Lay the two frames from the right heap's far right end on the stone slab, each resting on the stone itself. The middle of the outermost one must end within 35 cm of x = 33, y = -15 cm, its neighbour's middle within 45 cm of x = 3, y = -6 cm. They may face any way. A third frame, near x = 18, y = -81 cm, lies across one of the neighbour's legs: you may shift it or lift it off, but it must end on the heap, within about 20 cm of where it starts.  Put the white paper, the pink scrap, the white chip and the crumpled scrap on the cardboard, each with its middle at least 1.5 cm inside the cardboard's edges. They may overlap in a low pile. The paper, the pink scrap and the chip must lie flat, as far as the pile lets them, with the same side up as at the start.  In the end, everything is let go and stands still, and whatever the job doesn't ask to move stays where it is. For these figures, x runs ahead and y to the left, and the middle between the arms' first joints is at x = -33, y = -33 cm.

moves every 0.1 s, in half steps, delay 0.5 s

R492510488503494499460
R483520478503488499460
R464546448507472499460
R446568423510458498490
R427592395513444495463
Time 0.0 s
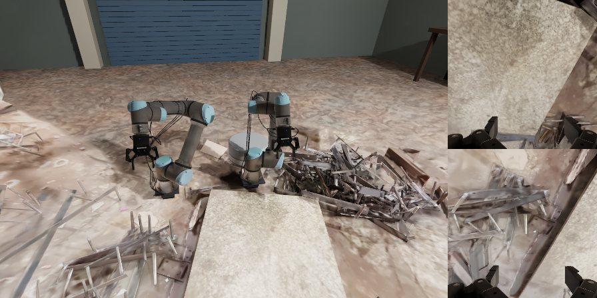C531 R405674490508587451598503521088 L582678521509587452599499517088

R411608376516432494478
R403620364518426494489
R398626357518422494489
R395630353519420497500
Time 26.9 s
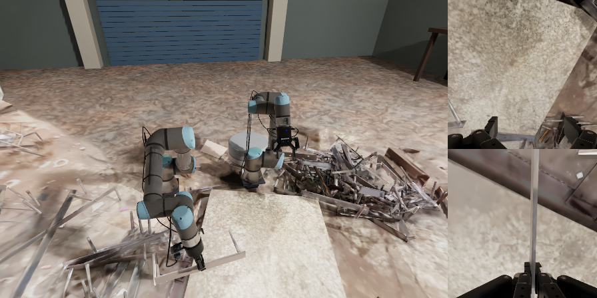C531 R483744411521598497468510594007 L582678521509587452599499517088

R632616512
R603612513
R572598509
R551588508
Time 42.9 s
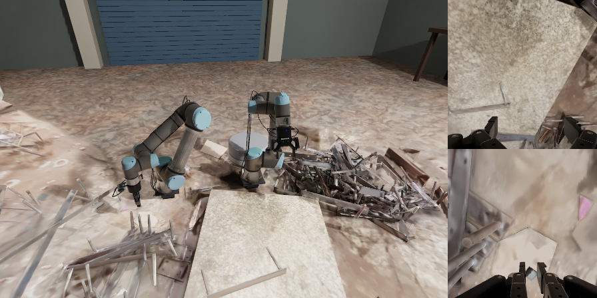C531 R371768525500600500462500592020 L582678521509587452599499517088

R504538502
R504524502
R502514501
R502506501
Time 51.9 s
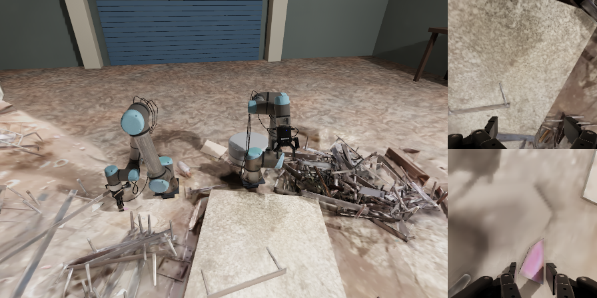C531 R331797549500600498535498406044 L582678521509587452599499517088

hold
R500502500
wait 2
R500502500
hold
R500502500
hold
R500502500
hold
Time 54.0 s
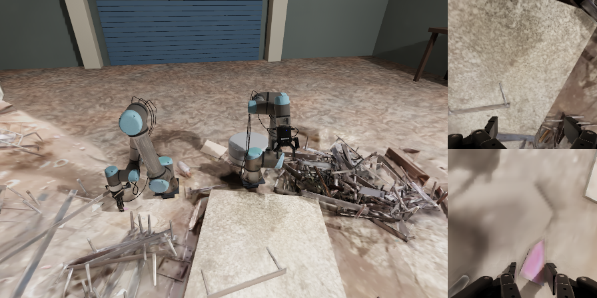C531 R331798549500600498535498406044 L582678521509587452599499517088

R500492500
R500494500
hold
hold
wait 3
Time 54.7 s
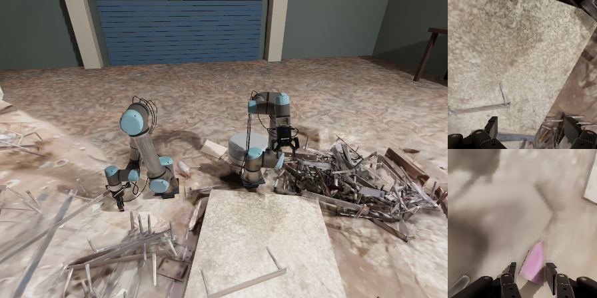C531 R331798549500600498535498406044 L582678521509587452599499517088

hold
hold
R498504499
R496506498
R496506498
R498506499
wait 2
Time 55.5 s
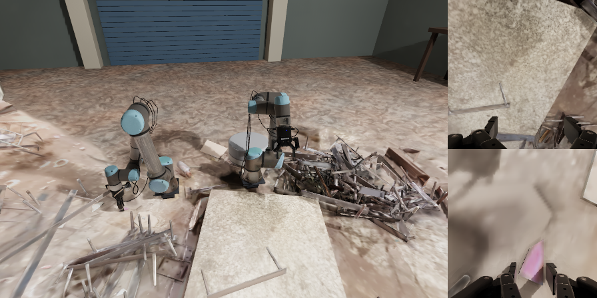C531 R331797549500600498535498406044 L582678521509587452599499517088

hold
hold
hold
hold
hold
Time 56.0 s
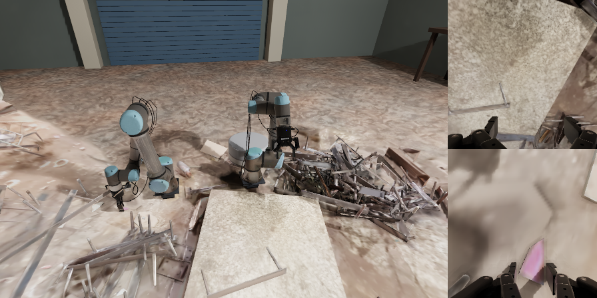C531 R331798548500600498535498406044 L582678521509587452599499517088

R500498500500500500484
R500498500500500500484
R500498500500500500484
hold
R499500502500500500494
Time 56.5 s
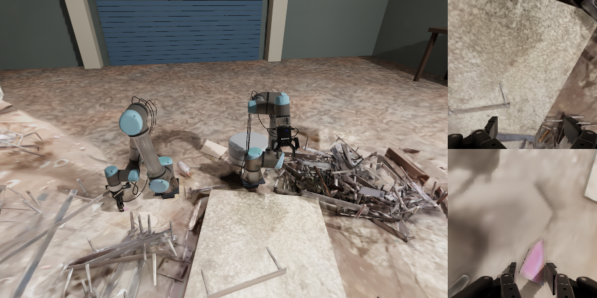C531 R331798548500600498535498406044 L582678521509587452599499517088

R499500502500500500493
R499500502500500500494
hold
hold
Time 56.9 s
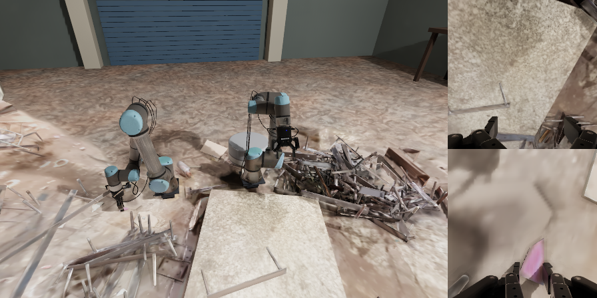C531 R331798548500600498535498406034 L582678521509587452599499517088

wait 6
R500482500500500500466
R500466500
R504438495500498500490
R508416491500496500490
R528422460500478500490
R546434433502460501490
R560454404502448501490
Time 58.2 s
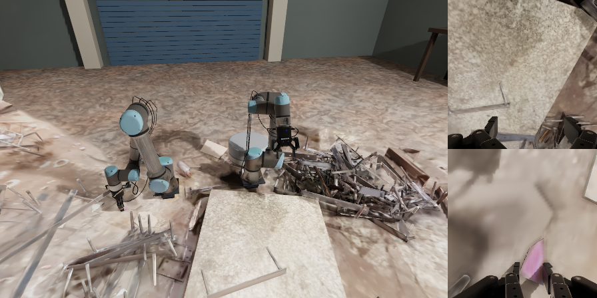C531 R331797549501600498535498406034 L582678521509587452599499517088

R567470383502440501490
R598480396502436501490
R630486414502434501490
R648492452502438501490
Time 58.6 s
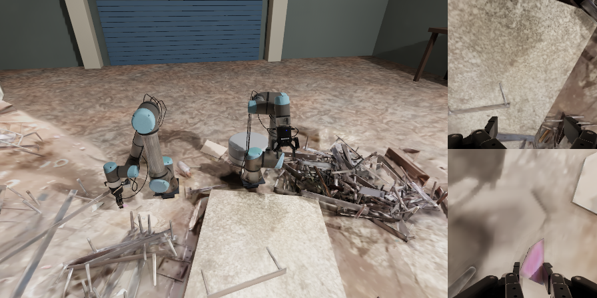C531 R332789547501600498537498407034 L582678521509587452599499517088

R659496483502444501490
R634518502502458501490
R606536510500470500490
R570548510500482500490
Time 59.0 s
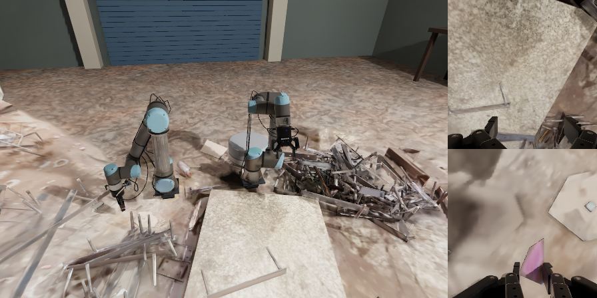C531 R340785535501600499558499418034 L582678521509587452599499517088

R543552507500490500490
R524548504
R513544501
R506532500
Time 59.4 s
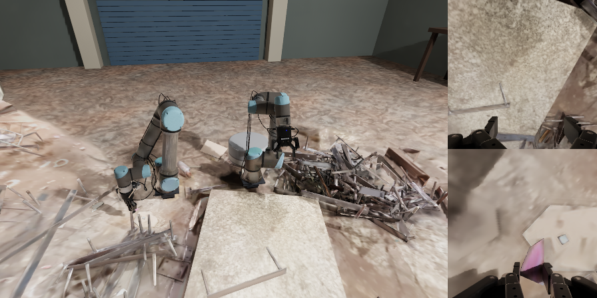C531 R359785531500600500576500435034 L582678521509587452599499517088

R504522500
R504514502500498500514
R504508502500498500513
R502504501500498500513
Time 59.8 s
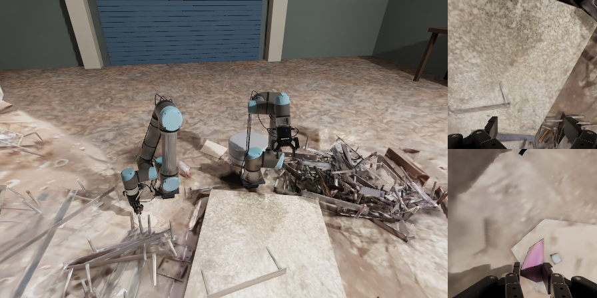C531 R364790532500600500579500438034 L582678521509587452599499517088

R502502501500500500513
R502500501500500500510
hold
hold
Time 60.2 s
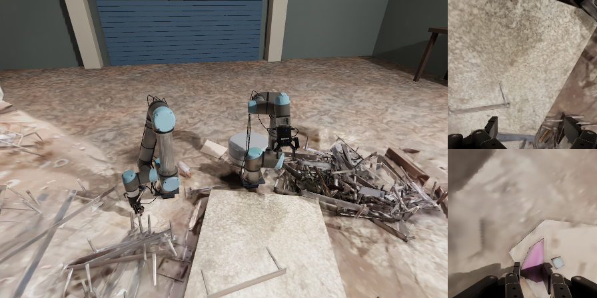C531 R364793532500600500579500439034 L582678521509587452599499517088

hold
hold
hold
hold
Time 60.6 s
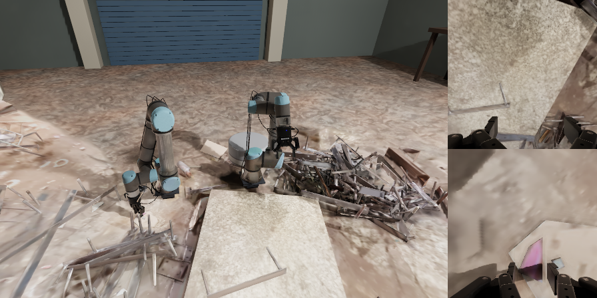C531 R364793532500600500579500439047 L582678521509587452599499517088

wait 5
R498482499
R498464499
R483428504500498500517
R468396508499498502517
R423382522497492501517
R384376533497488503516
R351378554494482504500
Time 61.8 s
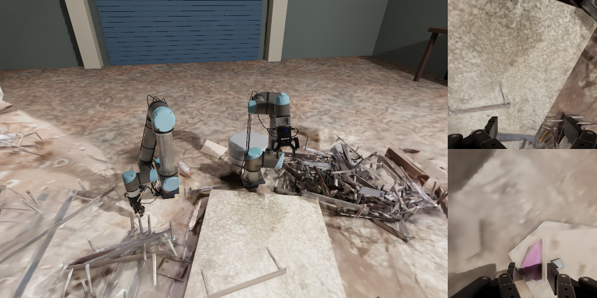C531 R364792532500600500579500439047 L582678521509587452599499517088

R331384570494480504500
R329392597491478505500
R331398617491476505500
R337414639491474505500
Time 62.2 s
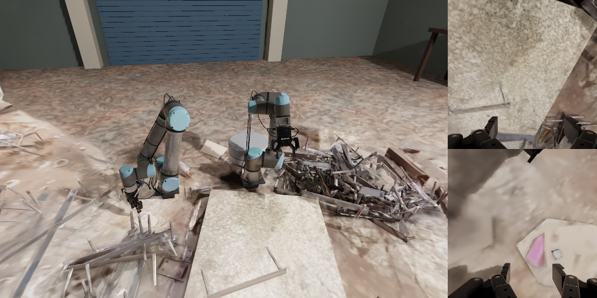C531 R360783533500600500580500440062 L582678521509587452599499517088

R341426654491472505500
R340448663489470506500
R339468666490470504500
R335492658490470504500
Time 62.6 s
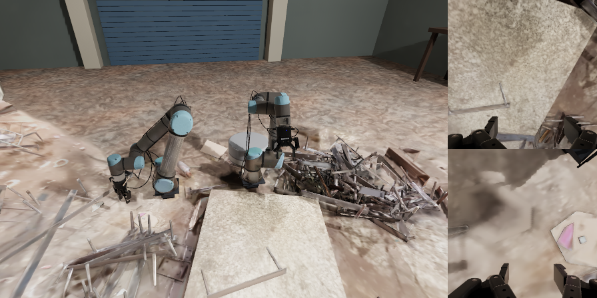C531 R341769540498600497585500447064 L582678521509587452599499517088

R330510650490470504500
R347534611476474510500
R365552573462478512500
R394576514432486521500
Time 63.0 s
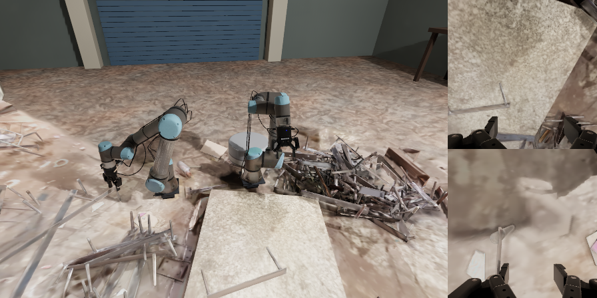C531 R319759560497600492591500458064 L582678521509587452599499517088

R419594466405492529500
R440606431403498529500
R453612411408500528500
R466596416433502520500
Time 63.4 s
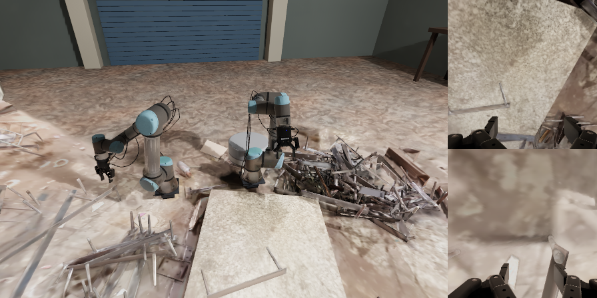C531 R302760574496599487595499468064 L582678521509587452599499517088

R474580428458502513500
R484554450475502507500
R492534468488502503500
R497520481
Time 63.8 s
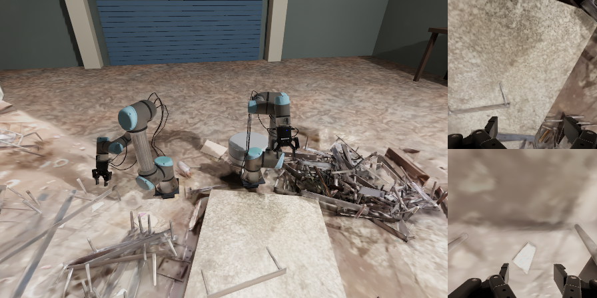C531 R290773571488586451596499474064 L582678521509587452599499517088

R499510491
R500506494
R502504496
hold
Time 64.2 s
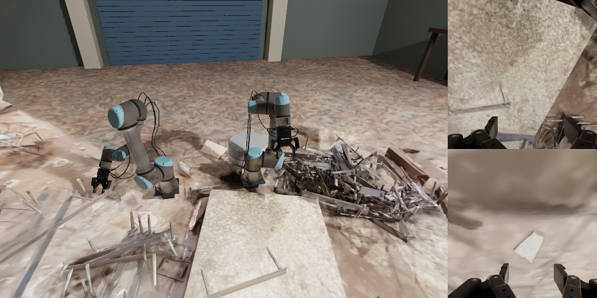C531 R287781563483575436596499473064 L582678521509587452599499517088

hold
hold
hold
hold
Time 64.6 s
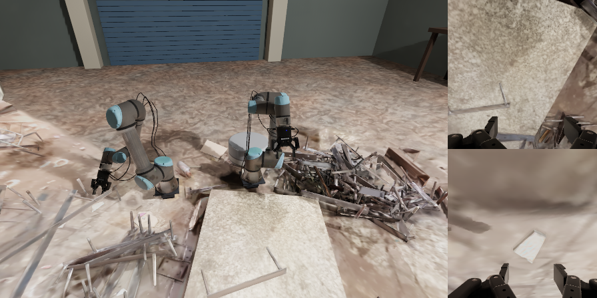C531 R287782562482574436596499473064 L582678521509587452599499517088

R494508493505502498500
R490518483510506498500
R482536466518514494500
R473554452525522491500
R472562447523520492500
R473566445518514494500
R479558457510508498500
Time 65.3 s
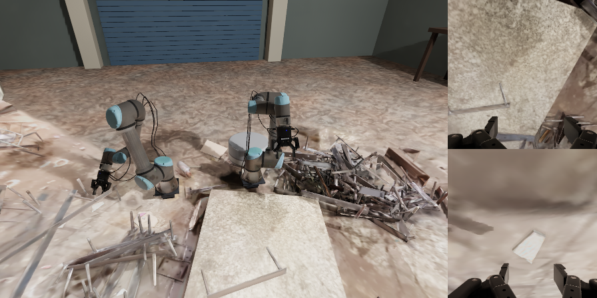C531 R287783561482575436596499472064 L582678521509587452599499517088

R484548465504504500500
R488532477
R493520486
R494510493
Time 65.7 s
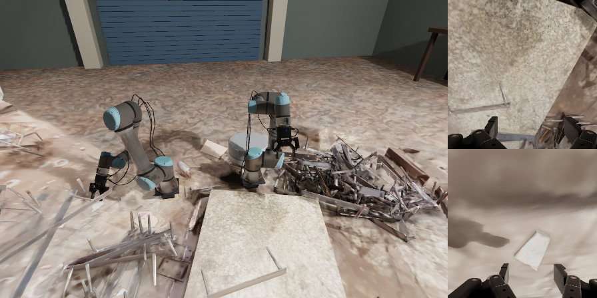C531 R284790556481581445594499465064 L582678521509587452599499517088

R496504498
hold
hold
hold
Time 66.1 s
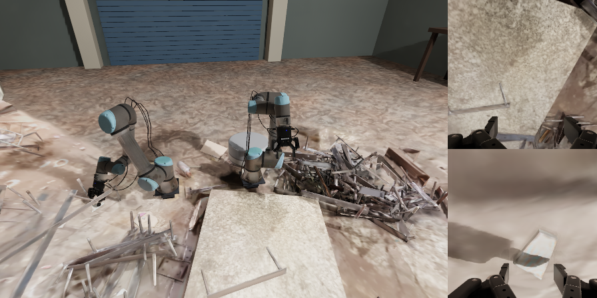C531 R283795552480582446593499463064 L582678521509587452599499517088

R497500501
R498502499
hold
R500504500
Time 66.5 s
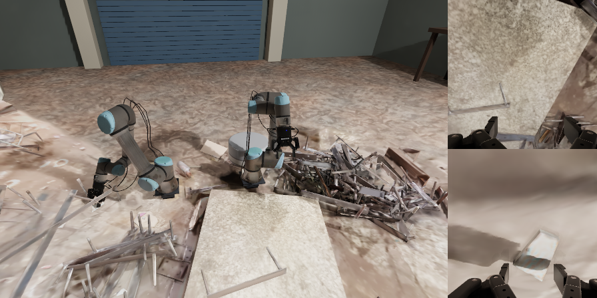C531 R282796551480582447593499463064 L582678521509587452599499517088

R500504500500502500500
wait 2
R503504499
R503504499
R503504499
hold
R500504500
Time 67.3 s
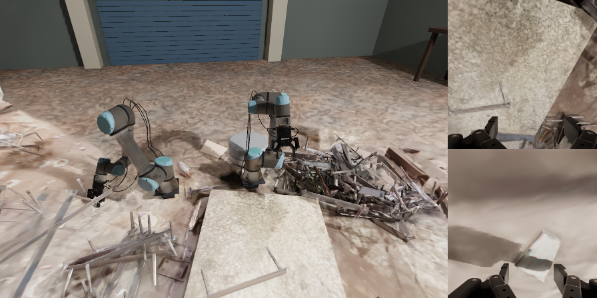C531 R282796551479582447593499463064 L582678521509587452599499517088

hold
hold
R500502500
R500502500
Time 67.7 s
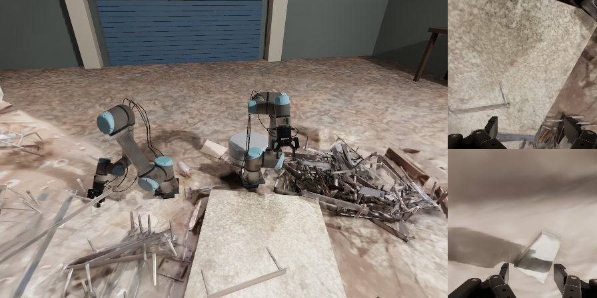C531 R282797551479582447593499462064 L582678521509587452599499517088

hold
R500502500
R500504500
hold
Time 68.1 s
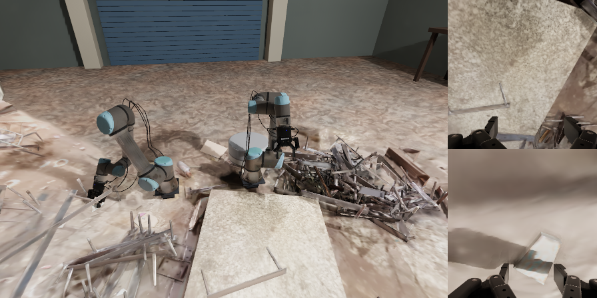C531 R282797551479582447593499462064 L582678521509587452599499517088

hold
R500504500
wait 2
R500502500
R500500500
hold
R500498500
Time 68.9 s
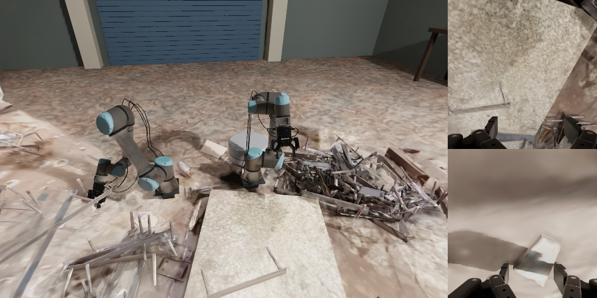C531 R282798551479582447593499462064 L582678521509587452599499517088

R502496501
R502494501
R502492501
R502492501
R500494500
R500496500
hold
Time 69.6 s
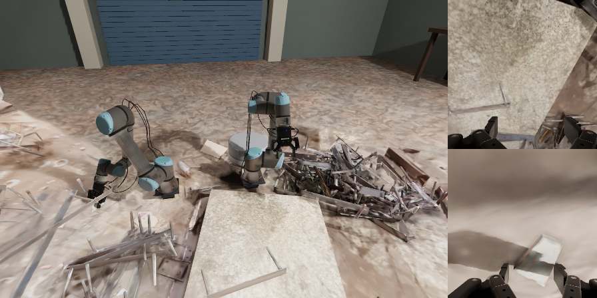C531 R282798551479582447593499463064 L582678521509587452599499517088

hold
hold
hold
hold
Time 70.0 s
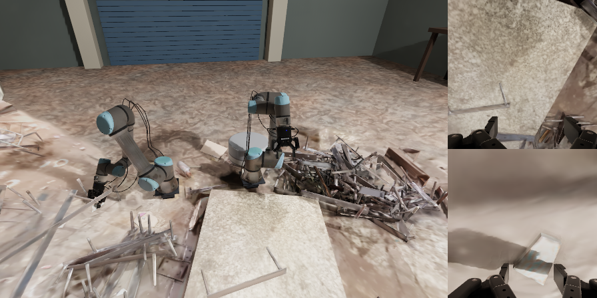C531 R282797551479582447593499463064 L582678521509587452599499517088

hold
hold
hold
R502500501
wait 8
R500500500500500500480
R500500500500500500480
R500500500500500500480
hold
R500500500500500500494
R500500500500500500494
R500500500500500500494
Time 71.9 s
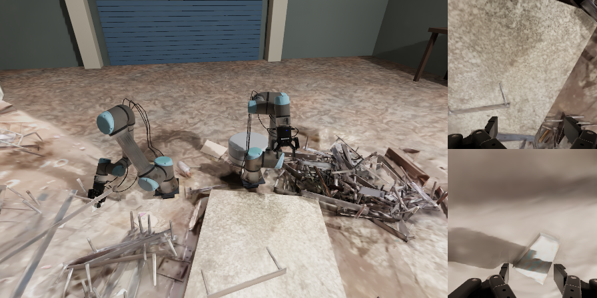C531 R282797551479582447593499463063 L582678521509587452599499517088

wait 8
R502486510500500500460
R506472518
R515436541
R524406560
R532372583
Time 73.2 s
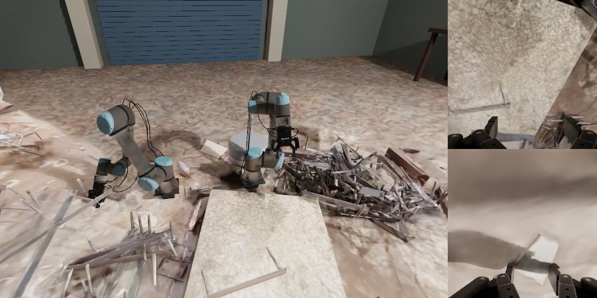C531 R282797551479582447593499463050 L582678521509587452599499517088

R539348597
R550332603
R560324606
R576332587500490500490
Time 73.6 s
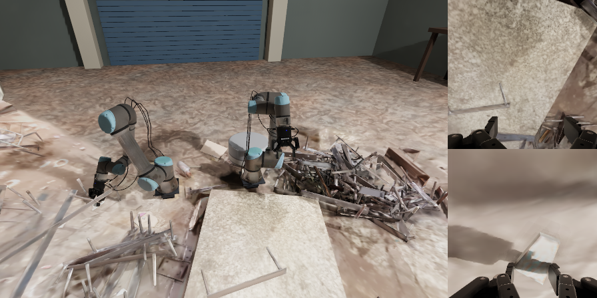C531 R283793554479582447593499463050 L582678521509587452599499517088

R594344566500480500490
R623380511500462500490
R649414465502444501490
R661452416502432501490
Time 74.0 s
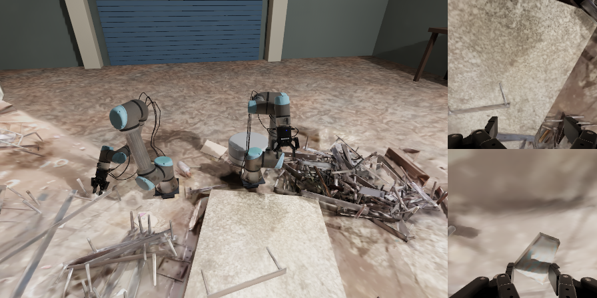C531 R287777565479582447593499463050 L582678521509587452599499517088

R666480384501422503490
R661506355500418500490
R653524339500416500490
R650540335500418500490
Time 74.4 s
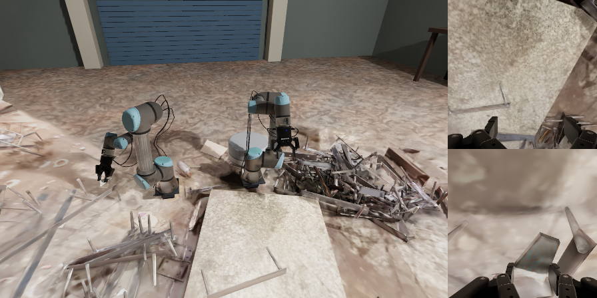C531 R298758573484582445595499470050 L582678521509587452599499517088

R651552338500420500490
R657564349500426500490
R662572358500428500490
R673580378500432500490
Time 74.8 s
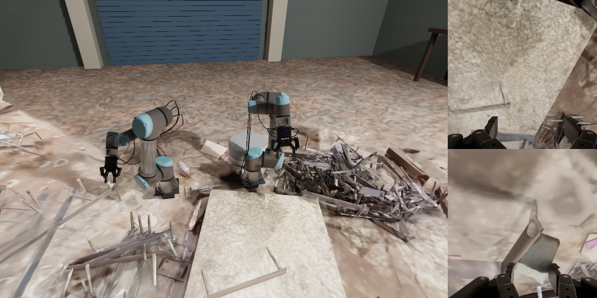C531 R319755558503583444600500504050 L582678521509587452599499517088

R681586394499434502490
R690592420499436502490
R696596442499438502490
R693598460500440500490
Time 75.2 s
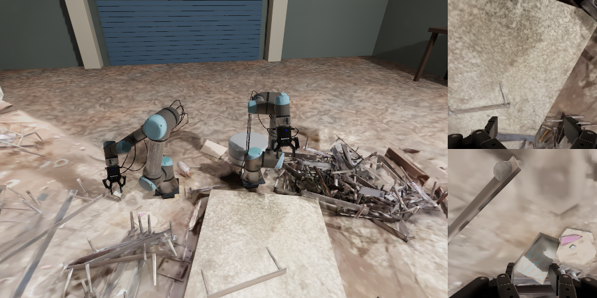C531 R335760541519583447595500532050 L582678521509587452599499517088

R690598472502442501490
R662594475502454501490
R636592477500466500490
R598578479500478500490
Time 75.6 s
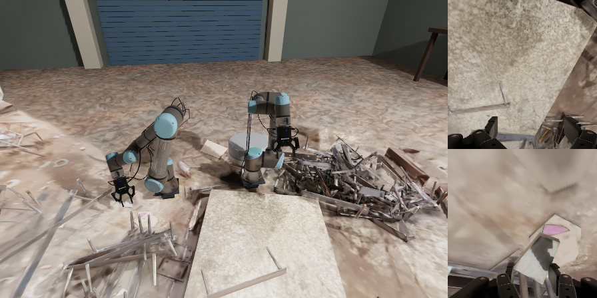C531 R356770527532583454582500557050 L582678521509587452599499517088

R569564479500488500490
R546550483
R533540484
R522528490
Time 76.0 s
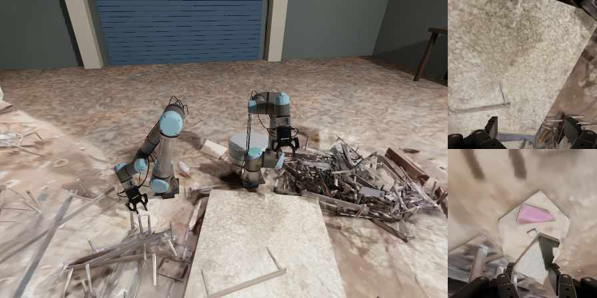C531 R378782523542583463567500575050 L582678521509587452599499517088

R514518493
R509510495500500500514
R505506498500500500513
R503502499500500500513
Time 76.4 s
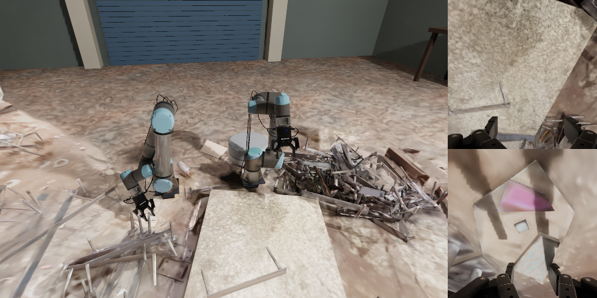C531 R387790520544583466561500579050 L582678521509587452599499517088

R503502499500500500513
R500500500500500500510
hold
hold
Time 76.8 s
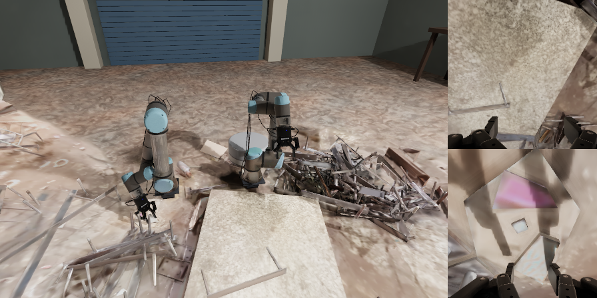C531 R389793519544583466561500579050 L582678521509587452599499517088

hold
hold
hold
hold
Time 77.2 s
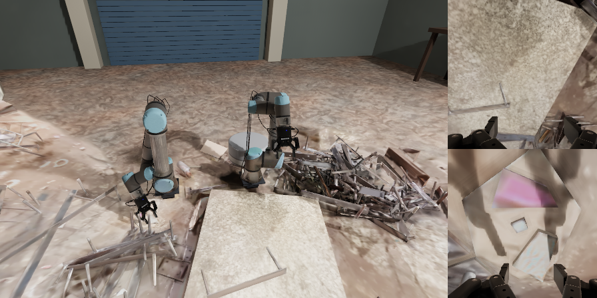C531 R390793519544583466561500579064 L582678521509587452599499517088

hold
hold
hold
hold
hold
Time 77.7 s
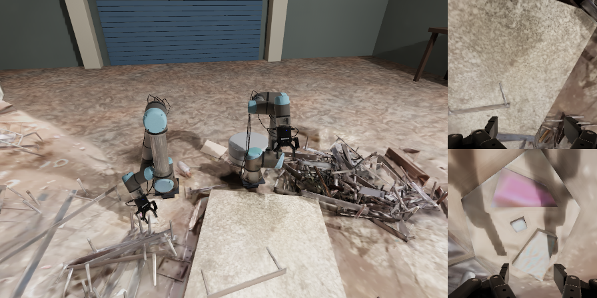C531 R390793519544583466561500579063 L582678521509587452599499517088

R493486506
R486472512
R467436527
R451404540
R432368554
R421342564
R415324562
R413312557
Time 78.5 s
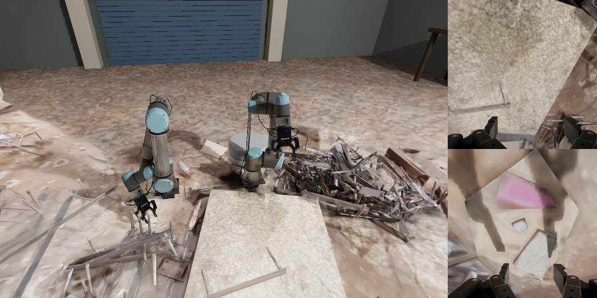C531 R389792520544583466561500579063 L582678521509587452599499517088

R422322519503496503489
R433334485505492509489
R457374421509486515489
R479408365514482519490
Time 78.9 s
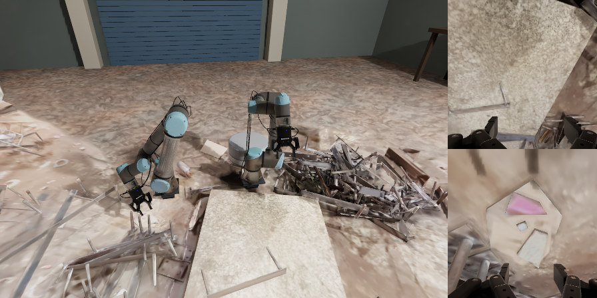C531 R380778525544583466561500579063 L582678521509587452599499517088

R499444322515480521500
R511468294516478524500
R520488278515478526500
R525502272515478526500
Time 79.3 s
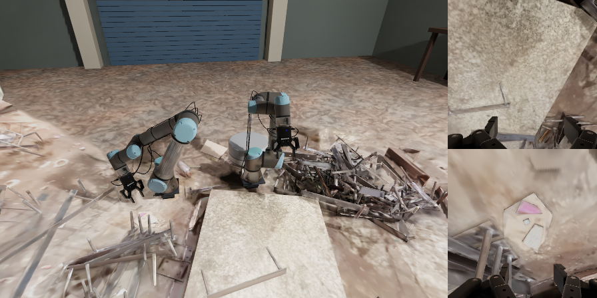C531 R370757529543584467560500580058 L582678521509587452599499517088

R528516269513478525500
R530526270512478527500
R529538271512478527500
R529548273512478527500
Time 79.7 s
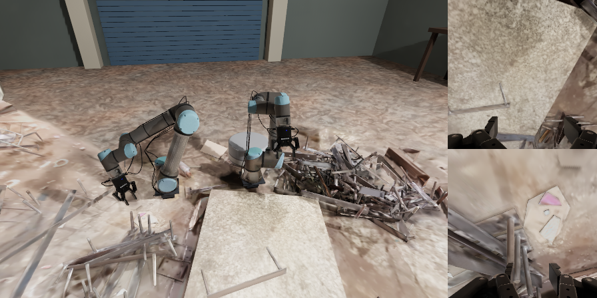C531 R368748511538590476553500585052 L582678521509587452599499517088

R530558276512480527500
R529568278511480526500
R527576281511480526500
R527584283508480527500
